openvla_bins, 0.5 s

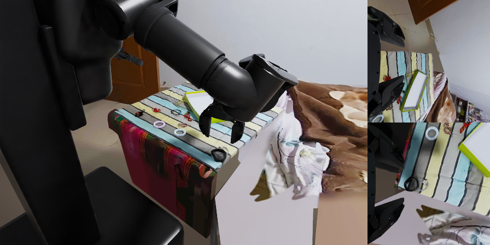R 131 71 916, -1 84 54, 91 23 -35, 82. L -215 -282 1181, 62 20 76, 67 37 -64, 82. Camera 622, 0 -84 -54

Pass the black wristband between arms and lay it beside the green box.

127 138 133 128 128 128 255 128 128 128 128 128 128 255
